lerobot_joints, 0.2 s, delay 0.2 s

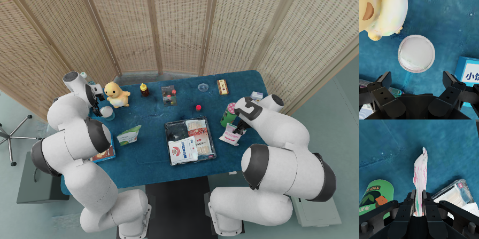R joints -11 -1 -10 -147 23 133 35, 389 -343 125, -7 34 -94, -87 44 22, 9. L joints 16 23 6 -114 -3 136 47, 565 474 128, -1 0 -100, -93 -37 1, 85. Camera 12 -8 1170, 40 -1 -91, -4 -100 -1
{"right_j1.pos": -10.5, "right_j2.pos": -0.5, "right_j3.pos": -9.8, "right_j4.pos": -146.9, "right_j5.pos": 23.2, "right_j6.pos": 133.2, "right_j7.pos": 34.9, "right_grip.pos": 11, "left_j1.pos": 15.9, "left_j2.pos": 22.8, "left_j3.pos": 6.2, "left_j4.pos": -114.1, "left_j5.pos": -3.2, "left_j6.pos": 136.5, "left_j7.pos": 47.0, "left_grip.pos": 100}

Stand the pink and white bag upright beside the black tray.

{"right_j1.pos": -10.5, "right_j2.pos": 0.7, "right_j3.pos": -9.9, "right_j4.pos": -147.3, "right_j5.pos": 24.8, "right_j6.pos": 134.5, "right_j7.pos": 33.2, "right_grip.pos": 58, "left_j1.pos": 15.9, "left_j2.pos": 22.8, "left_j3.pos": 6.2, "left_j4.pos": -114.1, "left_j5.pos": -3.2, "left_j6.pos": 136.5, "left_j7.pos": 47.0, "left_grip.pos": 100}
